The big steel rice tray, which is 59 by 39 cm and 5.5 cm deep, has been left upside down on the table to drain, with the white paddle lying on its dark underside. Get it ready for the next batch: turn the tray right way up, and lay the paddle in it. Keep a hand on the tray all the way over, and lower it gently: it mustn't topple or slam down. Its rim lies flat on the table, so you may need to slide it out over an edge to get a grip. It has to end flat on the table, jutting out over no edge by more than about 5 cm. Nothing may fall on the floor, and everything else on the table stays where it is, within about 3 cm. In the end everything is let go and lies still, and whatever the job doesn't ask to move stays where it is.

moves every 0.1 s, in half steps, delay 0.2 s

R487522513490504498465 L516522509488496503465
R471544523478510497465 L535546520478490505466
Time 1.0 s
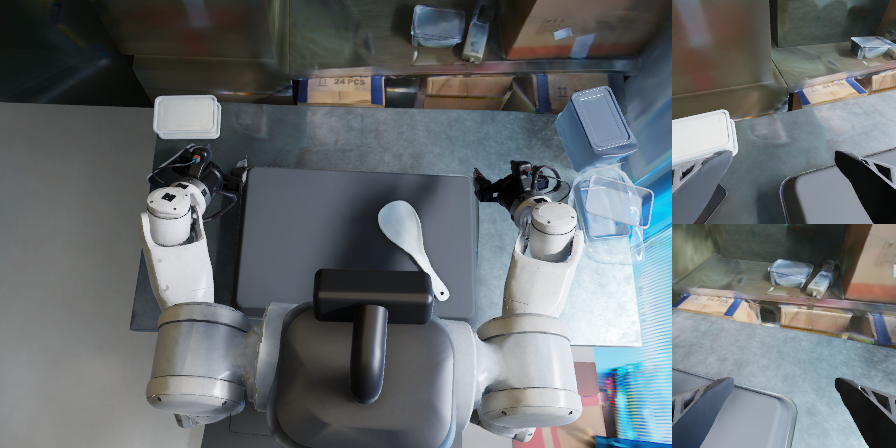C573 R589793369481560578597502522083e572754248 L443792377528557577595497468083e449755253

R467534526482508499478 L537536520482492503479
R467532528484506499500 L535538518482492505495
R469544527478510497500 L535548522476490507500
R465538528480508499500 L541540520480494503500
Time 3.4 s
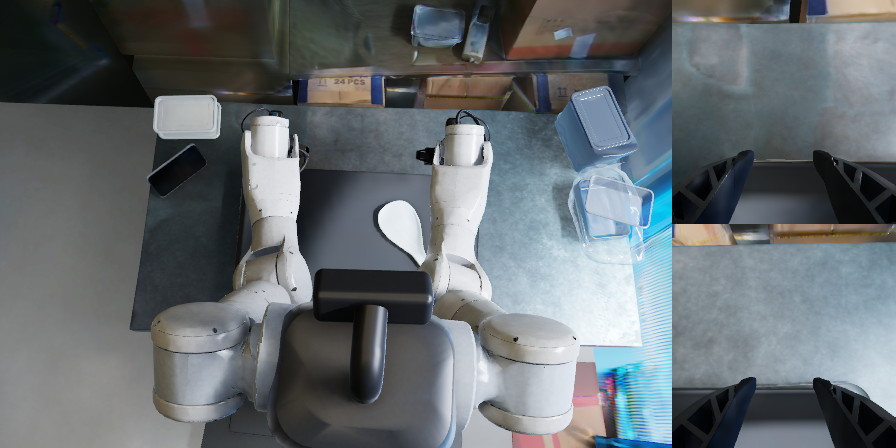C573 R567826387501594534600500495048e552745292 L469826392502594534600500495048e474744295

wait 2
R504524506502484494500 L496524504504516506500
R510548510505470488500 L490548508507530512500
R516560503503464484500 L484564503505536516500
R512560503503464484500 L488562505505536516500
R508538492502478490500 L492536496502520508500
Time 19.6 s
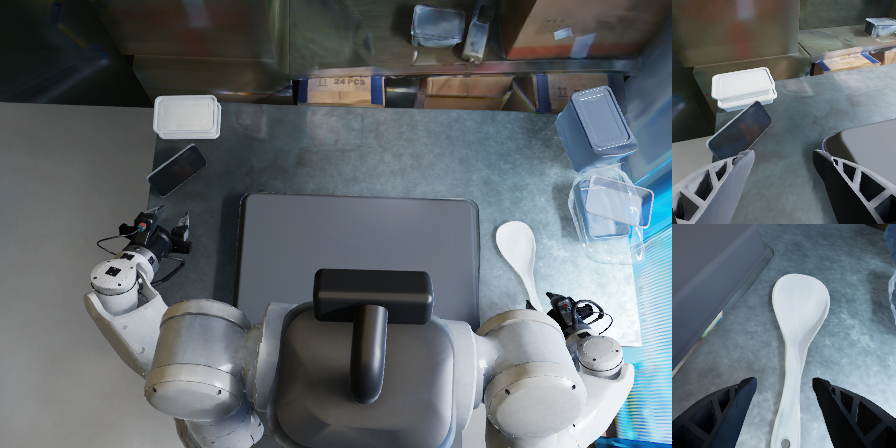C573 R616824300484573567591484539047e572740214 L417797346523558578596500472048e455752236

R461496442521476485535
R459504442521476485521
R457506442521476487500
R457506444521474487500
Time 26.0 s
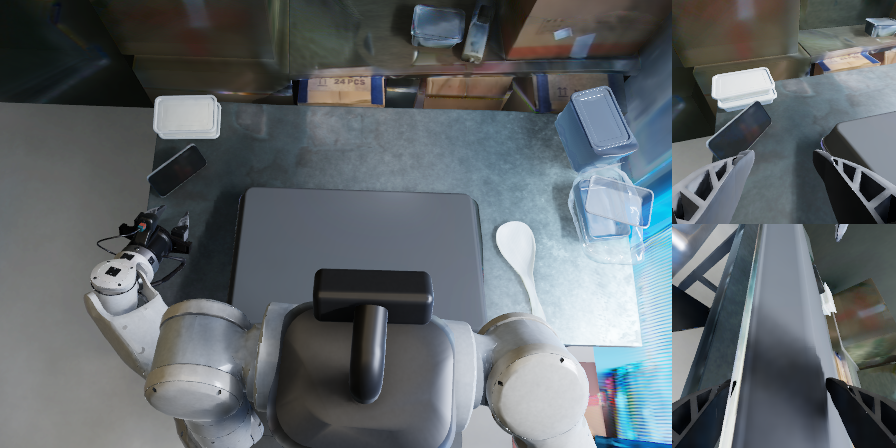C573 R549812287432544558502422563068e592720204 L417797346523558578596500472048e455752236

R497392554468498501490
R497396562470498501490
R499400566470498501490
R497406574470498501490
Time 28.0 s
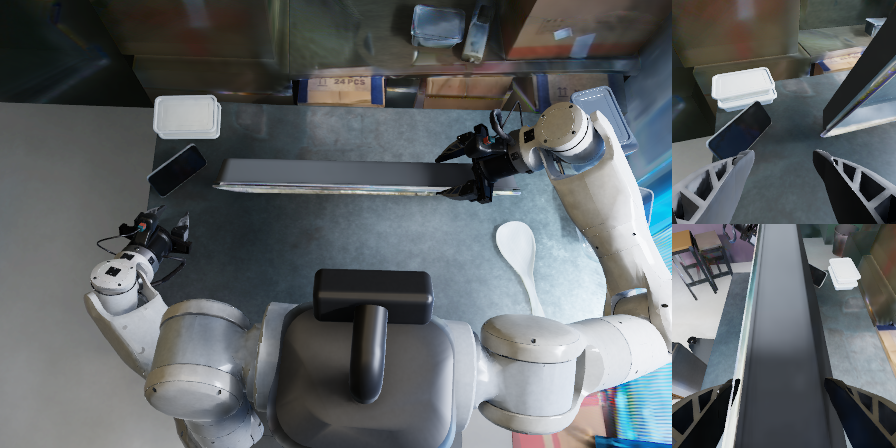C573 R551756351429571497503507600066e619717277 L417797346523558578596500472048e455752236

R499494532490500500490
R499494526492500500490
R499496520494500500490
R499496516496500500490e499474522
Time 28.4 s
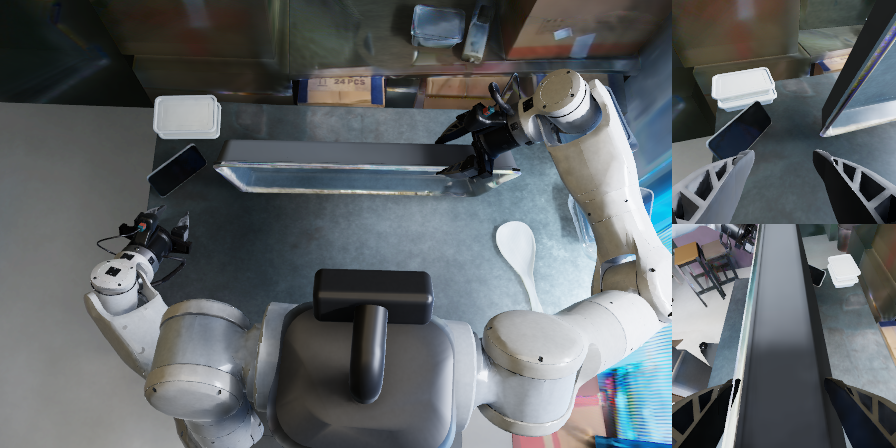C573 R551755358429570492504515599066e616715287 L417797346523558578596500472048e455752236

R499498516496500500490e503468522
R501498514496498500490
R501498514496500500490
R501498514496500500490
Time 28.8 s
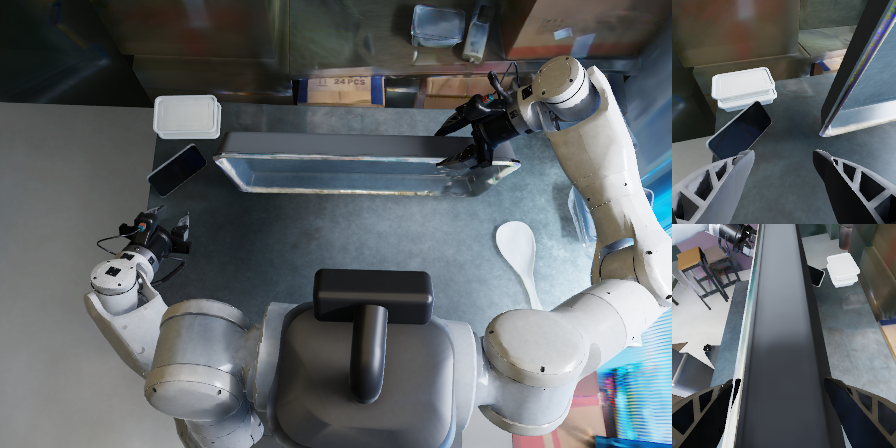C573 R551754361429569489504519598066e615711292 L417797346523558578596500472048e455752236

R498498508e501476514
Re506476506
hold
hold
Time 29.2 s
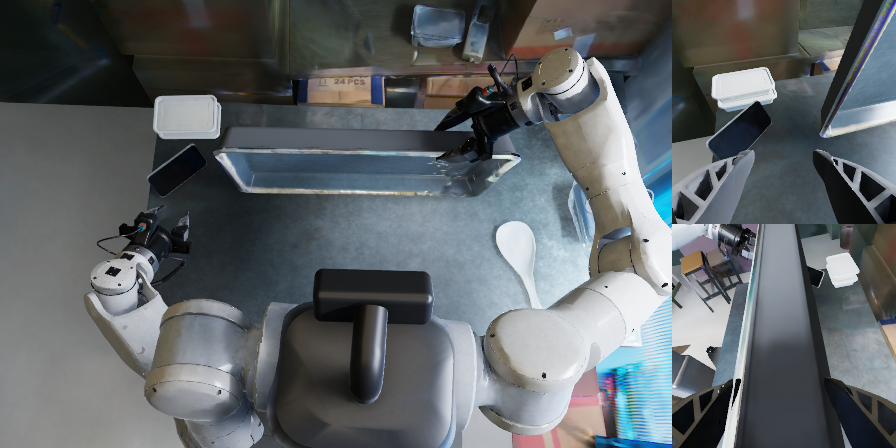C573 R551754363429569488504520598065e614710294 L417797346523558578596500472048e455752236

hold
hold
L502500504502500500500e500500500
L511500512508504502500e494498498
L523500523514510503500e486496495
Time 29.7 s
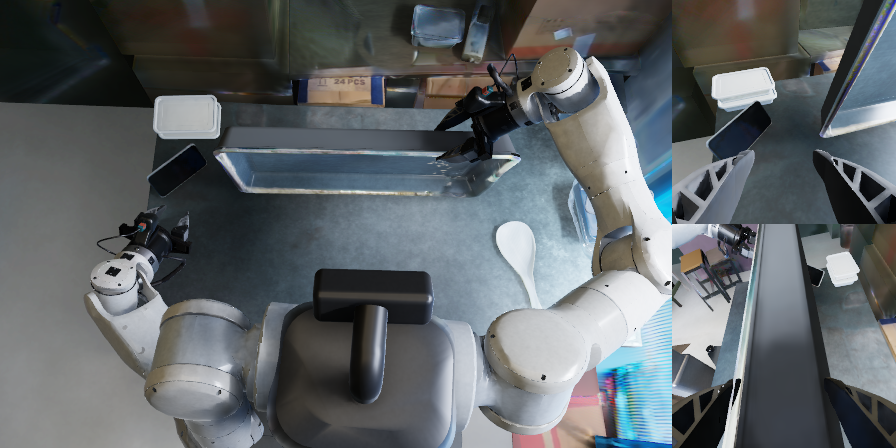C573 R551754363429569488504520598065e615709295 L417796346522557579596500472048e455752236

L535504528516514505500e478494491
L546504532522516505500e471492487
L556502531526516503500e467490485
L559504523528514499500e463488484
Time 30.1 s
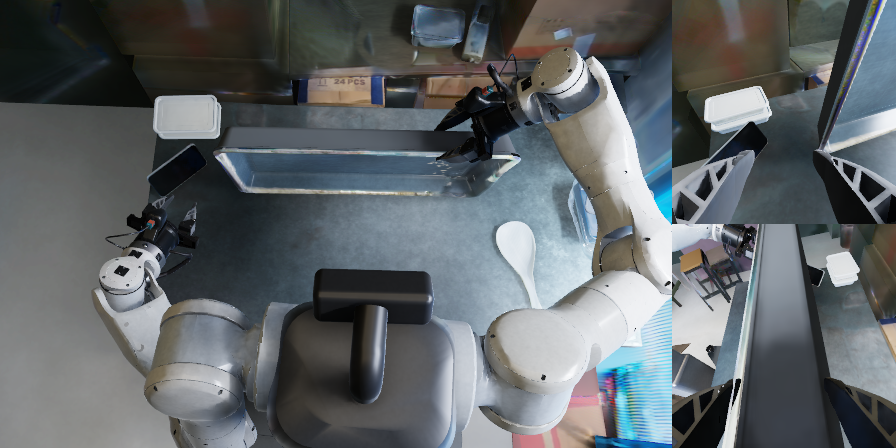C573 R551754363429569488504520598065e615708295 L424795353528546584593509464048e451751234

L563502515532512495500e461486484
L558504503532508493500e459484484
L550506490530504489500e457482484
L537506474525498485500e457480484
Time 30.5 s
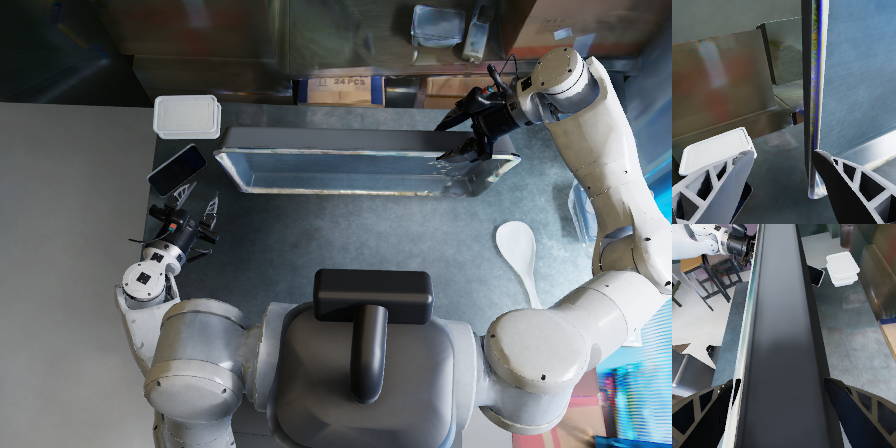C573 R551754363429569488504520598065e615708295 L436793358536523590590516460048e443748232

L522512461521492483500e459478484
L508514454519490481500e461478488
L492516446515488481500e466480492
L479518445511484485500e470480491
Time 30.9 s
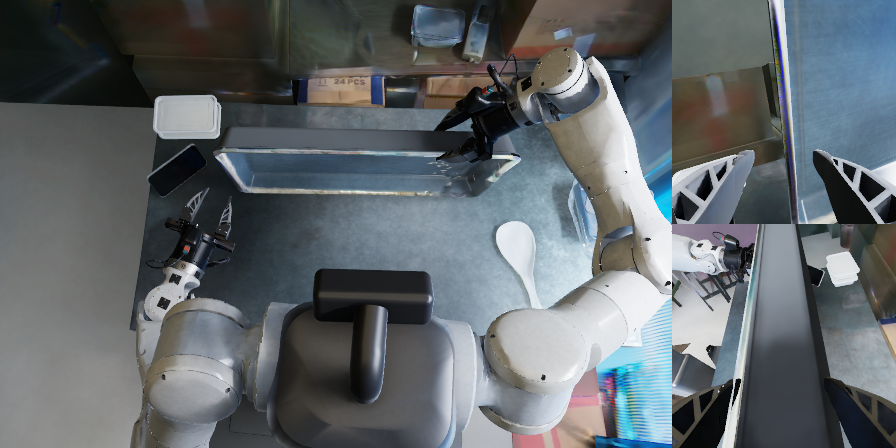C573 R551754363429569488504520598065e615708295 L440792352533501595594512467048e435744229

L475520445507484488500e474482491
L476516451506488490500e478484493
L478514461502490494500e484488495
L485510475500494496500e490492496
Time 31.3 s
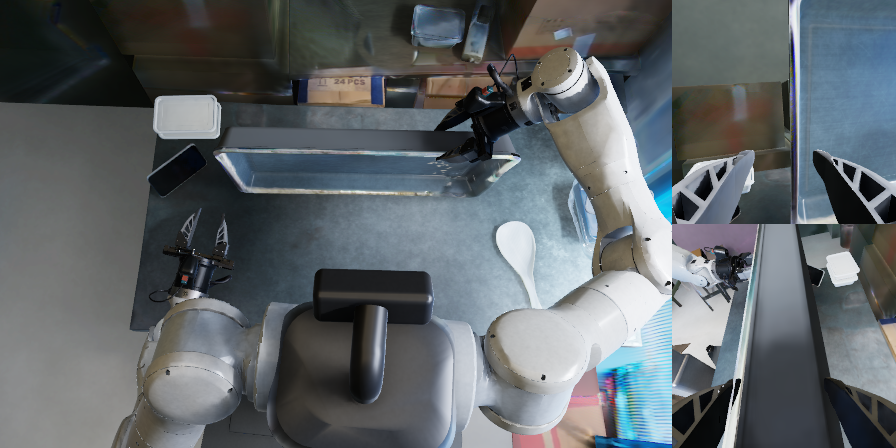C573 R551754363429569488504520598065e615708295 L435794342522490597598504479048e429741227

L495506488e496496498
L500504496
hold
hold
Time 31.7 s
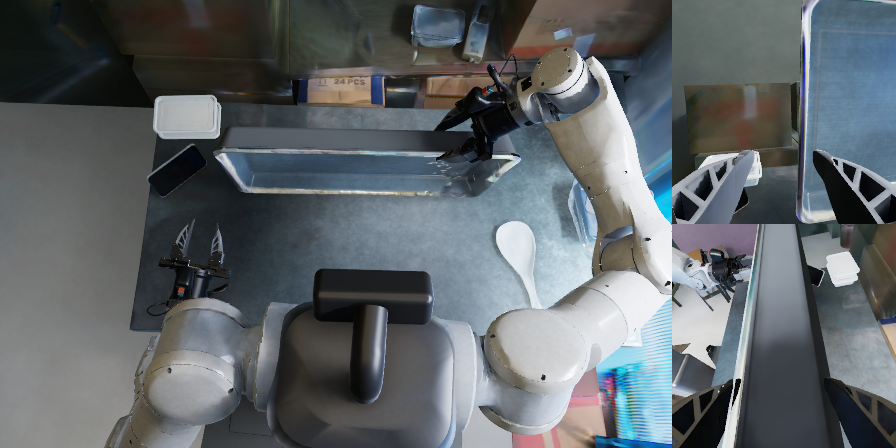C573 R551754363429569488504520598065e615708295 L434795339519490598598502481048e428740227

hold
L515498525
L528494551
L537488566
L524490543e533524515
L524492545e535524514
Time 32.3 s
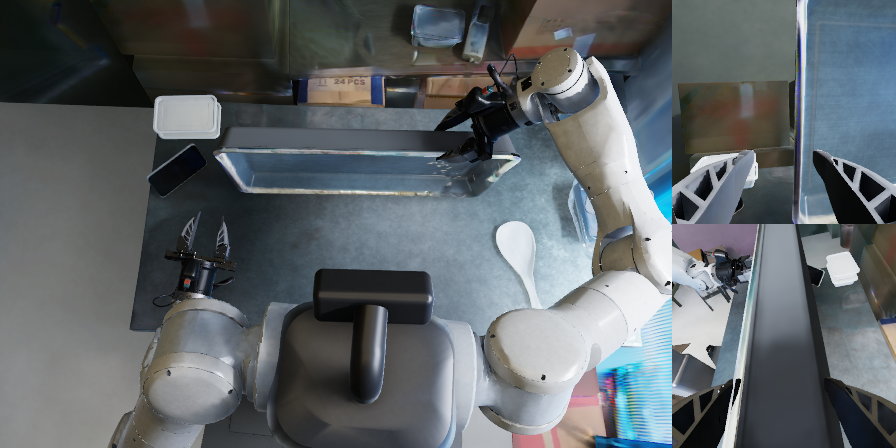C573 R551754363429569488504520598065e615708295 L438795346519490598598503481048e430742230

L525492557
L529486571
L520492541
L514494539
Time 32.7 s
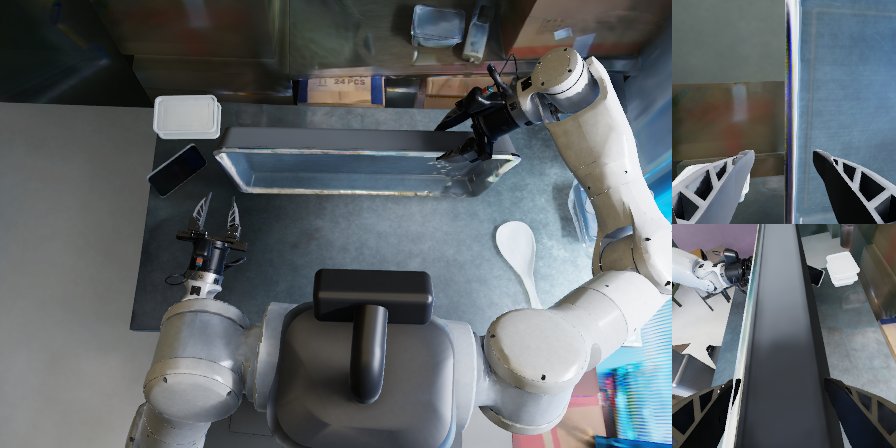C573 R551754363429569488504520598065e615708295 L443794357519490598598503481048e435747234

L512498547
L514492553e522518533
L512496537e521514525
L505498530
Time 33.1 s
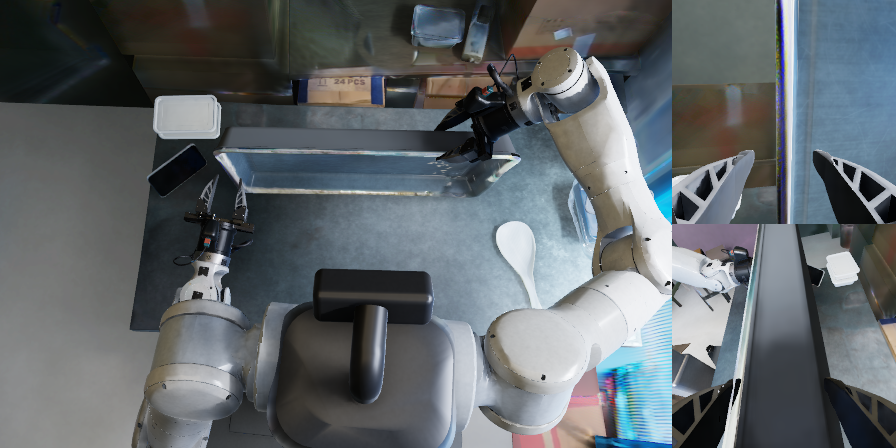C573 R551754363429569488504520598065e615708295 L446792366519490598598503481048e437749240

L503498526
L505498524
L505500518
L503498516
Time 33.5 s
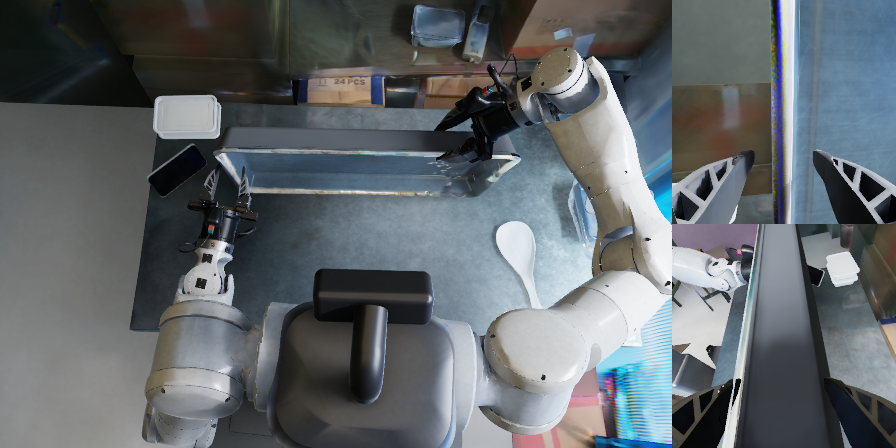C573 R551754363429569488504520598065e615708295 L447792371519490598598503481048e439751244

L505500516
L505500518
L505500516
L502498510500500500460
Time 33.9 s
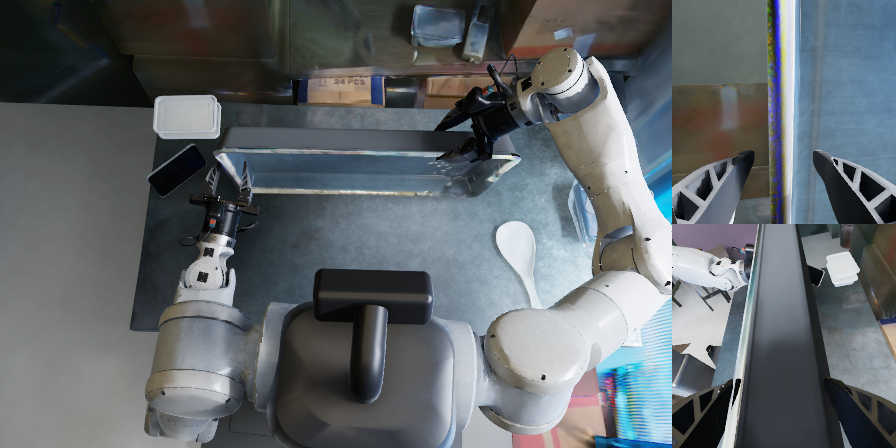C573 R551754363429569488504520598065e615708295 L448792374519490598598503481048e440752246

L502500504500500500460
L500502502500500500466
L504500502500500500485
L504500502500500500485
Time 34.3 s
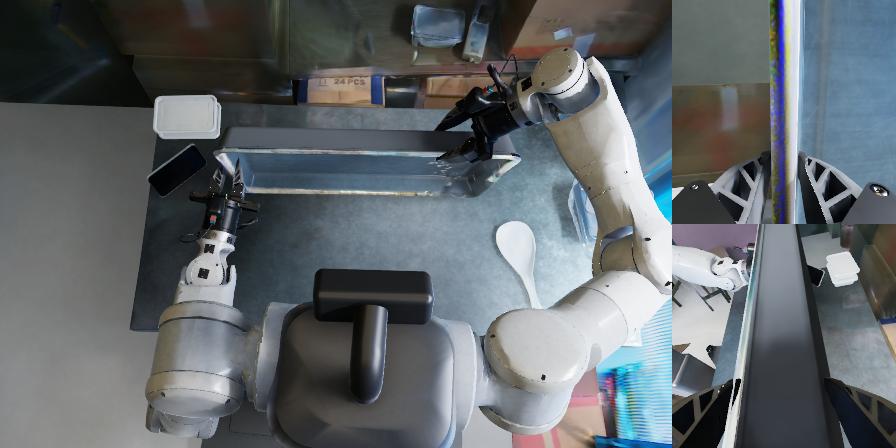C573 R551754363429569488504520598065e615708295 L448791375519489598598503482017e440752247

L504502502500500500485
L504502502
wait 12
R500500500498500500518 L502500500
R500500500498500500518 L500500500
R518476501502504500515
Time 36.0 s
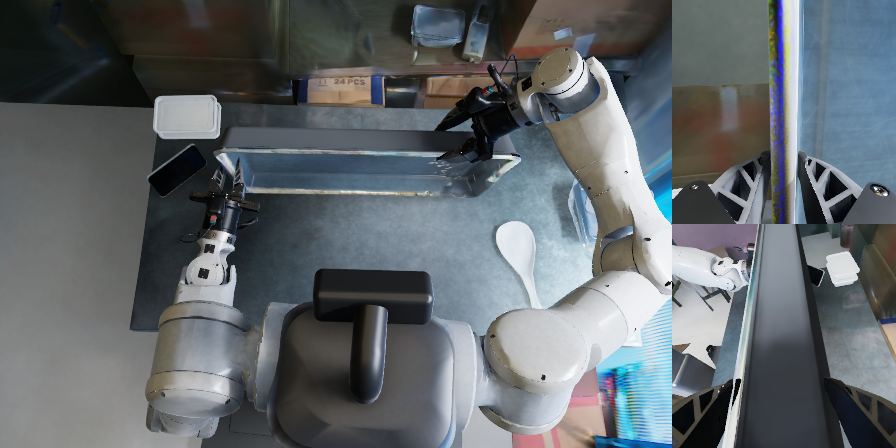C573 R551754363429569488504521598066e615708294 L448791375519489598598503482017e440752247

R540454506506508500500e529462481
R534460506504506502500e525460485
R534464504504506500500
R540456500504508502500
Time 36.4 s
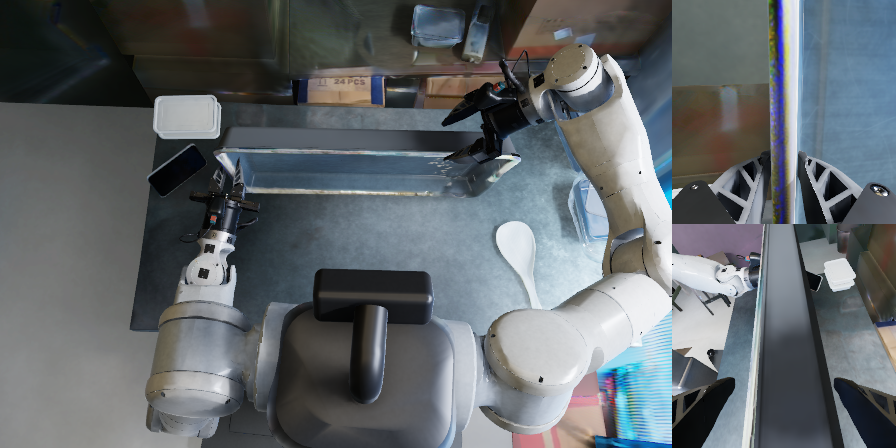C573 R555747363427568491505519598081e618704292 L448791375519489598598503482017e440752247

R550442502506512502500
R549458482512520505500
R550474462518528509500
R536498466510518506500
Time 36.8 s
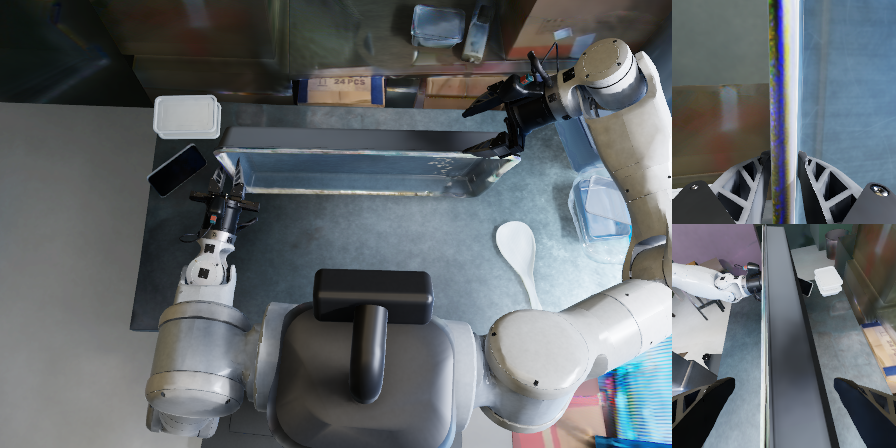C573 R563737362424565501513514598081e623699284 L448791375519489598598503482017e440752247

R524510459508518506500
R526510451517528511500
R541520436516532509500
R535526434514530509500
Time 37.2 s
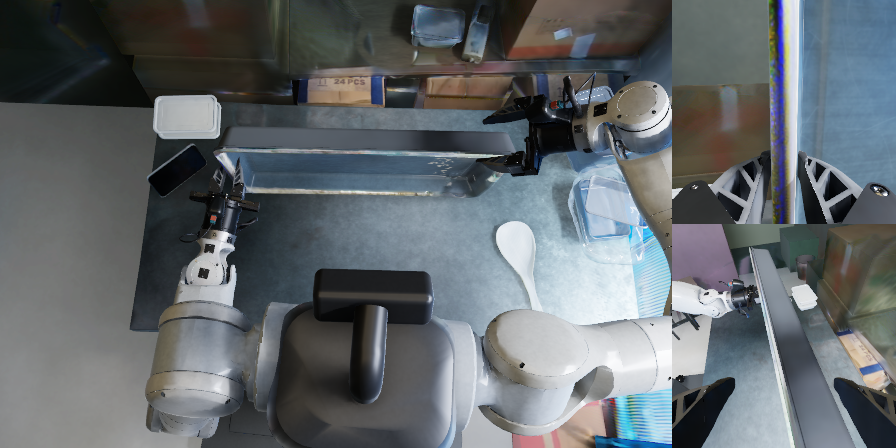C573 R570735354421558522530504595081e629689265 L448791375519489598598503482017e440752247

R533534442513530511500
R534538450515532511500
R532548460515532511500
R533552468515532511500
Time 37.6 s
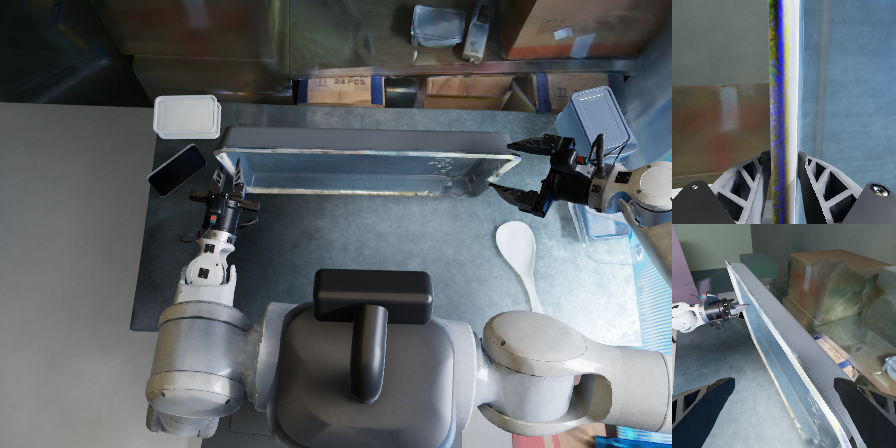C573 R576740344424546547551495586081e630672247 L448791375519489598598503482017e440752247

R531564483515532513500
R530572491515532513500
R528578499513530511466
R526578503513528511466
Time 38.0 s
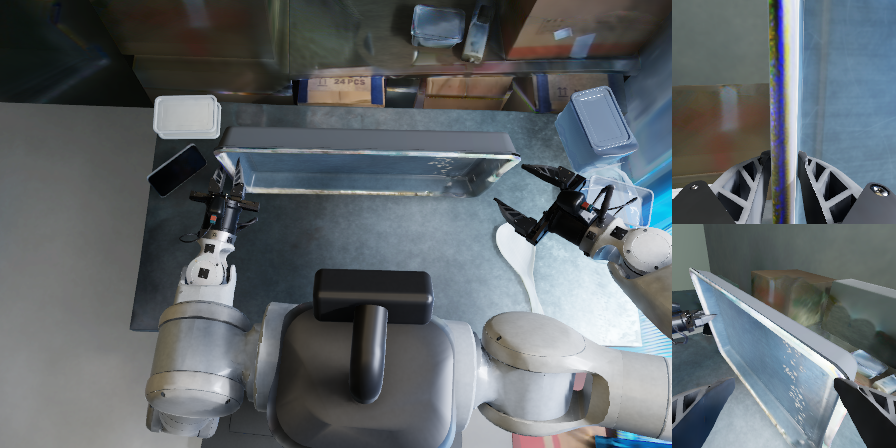C573 R582750342434530569570491571081e629671246 L448791375519489598598503482017e440752247

R520558503508518508479 Le510502500
R520558503508518506500 Le512502499
R527562511514526507500
R514558501508518508500
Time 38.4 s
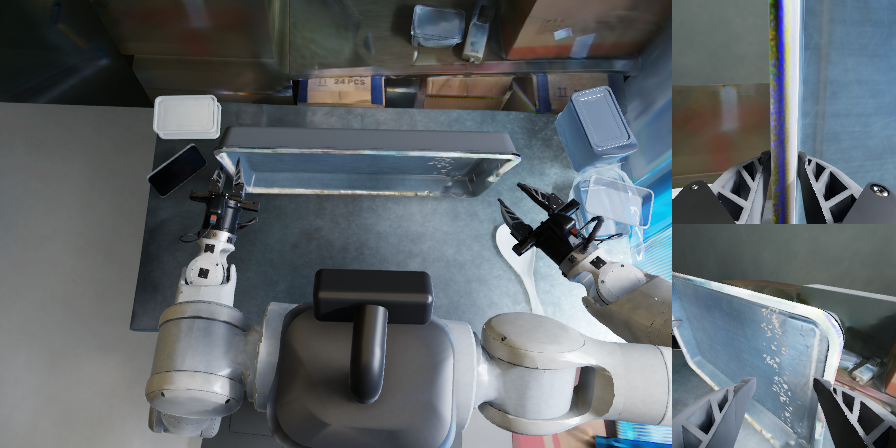C573 R586761344445519582582490557048e631681252 L448791375519489598598503482017e441752247

R516560503508518508500
R523564513514524507500
R510560504508518506500
R514556507510520508500
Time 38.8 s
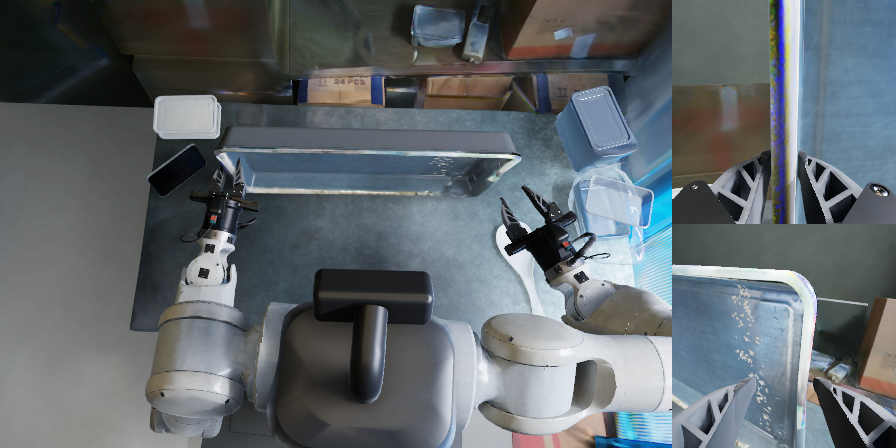C573 R589773346458508591590491542048e630695256 L448791375519489598598503482017e441752247

R517558513512522507500
R516562509510524508500e454608450
R514550509508520506500
R511536512508514504500
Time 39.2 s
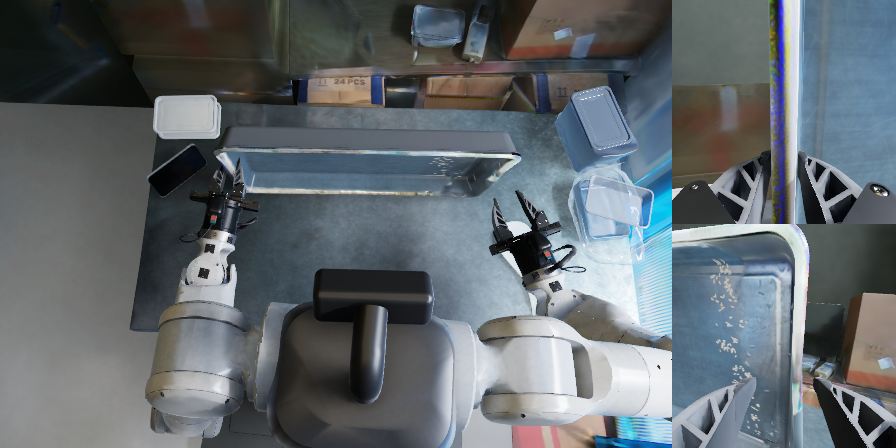C573 R590784348471498596595495529048e624714252 L448791375519489598598503482017e441752247

R506528510506510502500
R508524508504510500500
R506518506504506500500
R504516506504506502500
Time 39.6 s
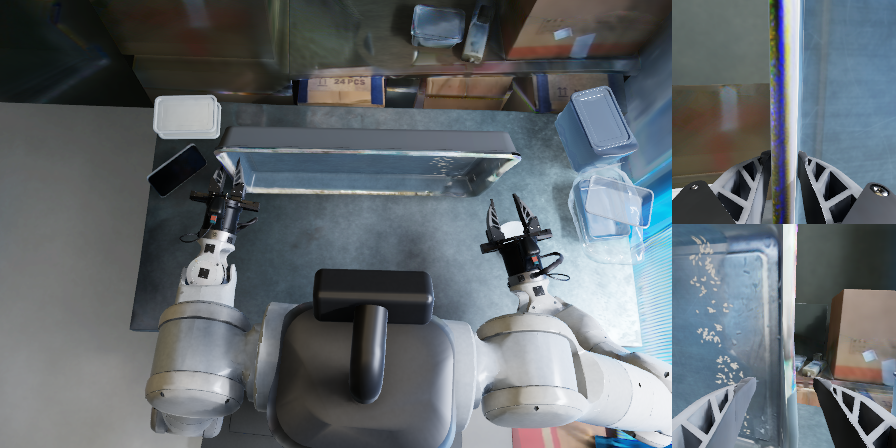C573 R591790351479493597598496521048e617726248 L448791375519489598598503482017e441752247

R508516506502506502500
R504516504502506500500
R504514504504506500500
R502510502
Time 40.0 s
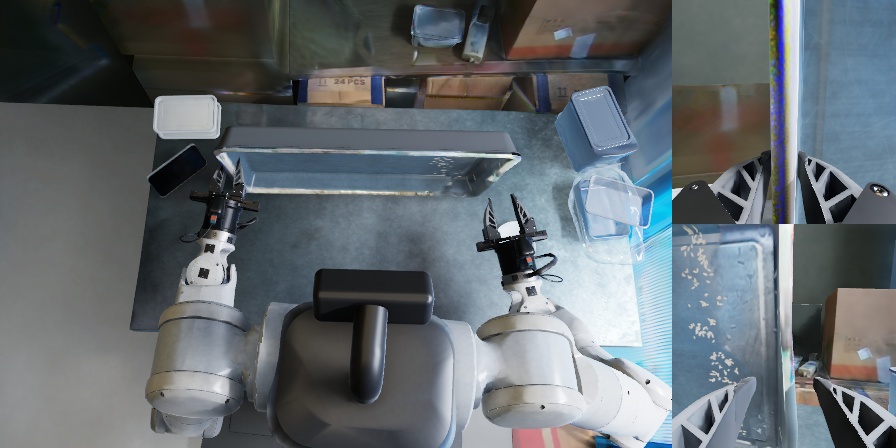C573 R591792352482491598598497517048e612732246 L448791375519489598598503482017e441752247

R506508500
R506504500
hold
hold
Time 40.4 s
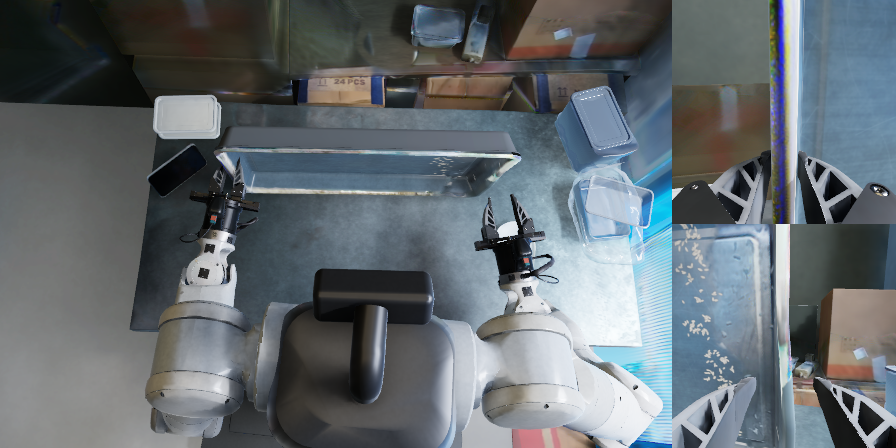C573 R591794352484489598599497516048e609735245 L448791375519489598598503482017e441752247

hold
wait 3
R495496530500500500495
R491494556500500500495
R489488567
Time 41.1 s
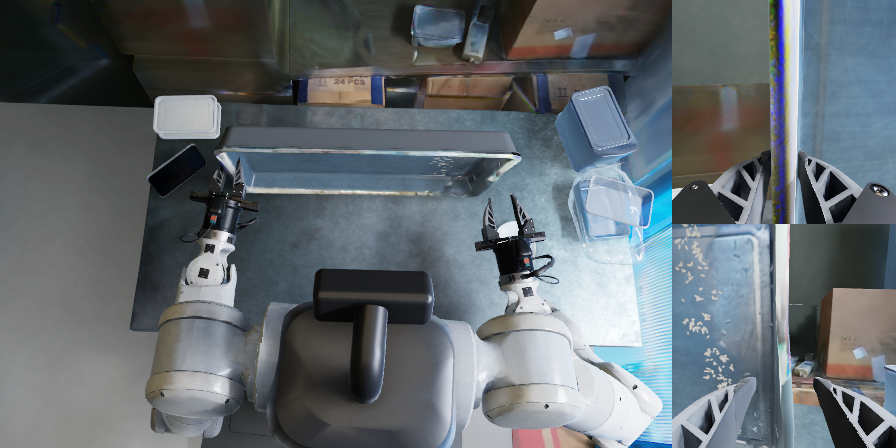C573 R591794354484490598599497516047e608736246 L448791375519489598598503482017e441752247

R494494540e476522503
R495496532e474522497
R501498530
R499496532
